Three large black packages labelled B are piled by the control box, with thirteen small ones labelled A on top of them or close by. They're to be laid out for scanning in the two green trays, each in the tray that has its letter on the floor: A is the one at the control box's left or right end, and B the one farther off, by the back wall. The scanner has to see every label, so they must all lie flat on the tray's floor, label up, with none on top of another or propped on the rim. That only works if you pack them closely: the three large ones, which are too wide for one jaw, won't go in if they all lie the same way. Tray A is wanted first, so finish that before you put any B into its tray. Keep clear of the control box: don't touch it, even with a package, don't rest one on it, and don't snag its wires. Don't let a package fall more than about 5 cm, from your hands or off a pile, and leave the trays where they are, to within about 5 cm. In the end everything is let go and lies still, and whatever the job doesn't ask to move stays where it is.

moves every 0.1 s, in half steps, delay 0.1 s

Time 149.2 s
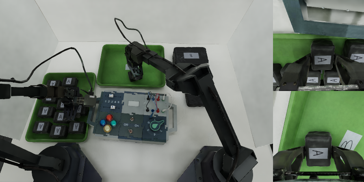C563 R502684366501600499469502595053 L433682316501600503500503400052

R486492497 L500508487
R486492497 L501504492
R486492497 L499502496
R488492498 L499502496
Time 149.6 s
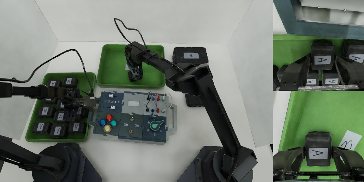C563 R502684365501600499469501595053 L433683314501600502499502400052

R492494499
R495494502
R502494505
R502494505
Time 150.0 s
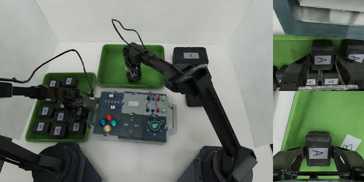C563 R500684365501600499468501595053 L433683314501600501499501400052

R504494506
R504496506
R502496505
R502496505
R503498503
R503498503
R503498503
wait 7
R500498500502500501514 L500500500500500500514
R498498499501500503505 L500500500500498500506
